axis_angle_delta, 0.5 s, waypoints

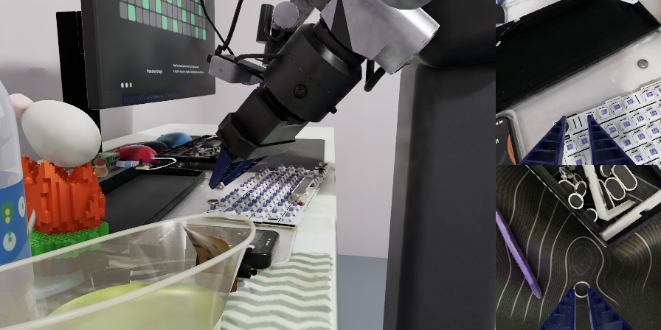R 278 -452 48, 17 16 -97, 71 -70 1, 15. L 263 132 48, 66 -29 -70, -43 -90 -3, 26. Camera 124 675 184, 18 -96 -20, -98 -18 0

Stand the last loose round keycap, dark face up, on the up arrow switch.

right position: -4.7 10.8 0.6; rotation: 0.04 0.04 1.00 12.4; gripper: 0.9
left position: 2.6 -10.5 0.8; rotation: 0.49 0.71 -0.51 34.8; gripper: 3.1
